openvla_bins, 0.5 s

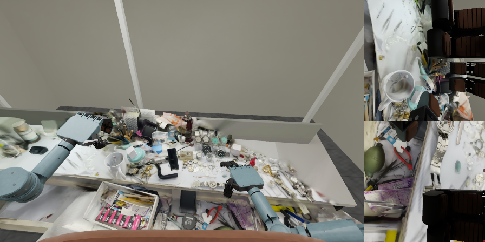R 224 299 704, -11 84 53, -31 47 -82, 131, tips -77 -47 122, -119 -195 100, -94 -207 96, -14 -82 62, 5 -92 53. L -326 64 635, -2 60 80, -11 -80 59, 36, tips -73 78 104, -75 122 111, -53 135 111, -12 83 62, 8 92 53. Base. Camera 698, -1 -78 -63

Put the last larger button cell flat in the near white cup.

183 129 125 122 117 110 230 128 128 128 128 128 128 128 128 128 128 128 128 128 128 128 128 128 128 128 128 128 63 128 128 128 128 128 128 128 128 128 128 128 128 128 128 128 128 128 128
